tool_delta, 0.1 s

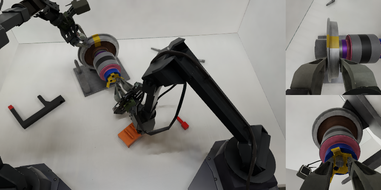R -95 614 475, -45 0 89, -63 70 -33, 20. L -219 533 607, 45 87 20, 43 -1 -90, 23. Camera 715, -1 83 56, 100 1 0

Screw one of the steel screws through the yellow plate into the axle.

R499499497501500500499 L499498502501499500477
